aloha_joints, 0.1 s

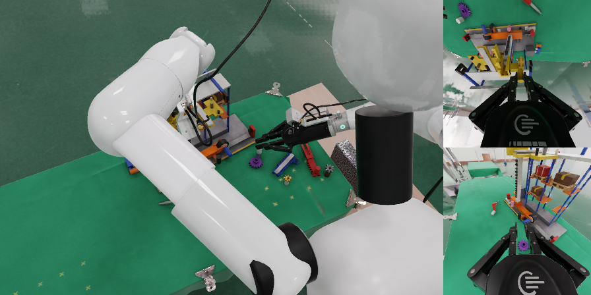R joints 70 -53 -74 29 -21 -62 -33, 492 -74 151, 40 80 -44, 90 -43 3, 19. L joints -133 65 103 -79 96 73 30, 575 189 343, 44 3 -90, -6 100 0, 16. Camera -133 351 1196, 52 -24 -82, -42 -91 0
[-2.328, 1.140, 1.793, -1.378, 1.667, 1.282, 0.518, 0.16, 1.227, -0.933, -1.290, 0.513, -0.369, -1.084, -0.577, 0.19]

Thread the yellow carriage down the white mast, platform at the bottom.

[-2.315, 1.136, 1.799, -1.394, 1.682, 1.270, 0.503, 0.00, 1.227, -0.933, -1.290, 0.513, -0.369, -1.084, -0.577, 0.19]
